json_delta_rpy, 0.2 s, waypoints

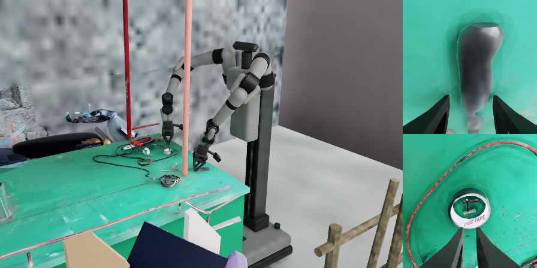R 391 -193 65, 1 0 -100, 52 85 0, 12. L 389 89 16, 30 -18 -94, 50 86 -1, 41. Camera 1312 1494 817, -53 -78 -34, -83 56 0

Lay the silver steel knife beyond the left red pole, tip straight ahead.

{"right": {"position": {"x": 0.9, "y": -0.4, "z": -0.3}, "rotation": {"roll": -0.1, "pitch": 0.1, "yaw": 0.2}, "grip": 0.14}, "left": {"position": {"x": -0.1, "y": 0.1, "z": -0.4}, "rotation": {"roll": 0.4, "pitch": 0.3, "yaw": -0.1}, "grip": 0.00}}
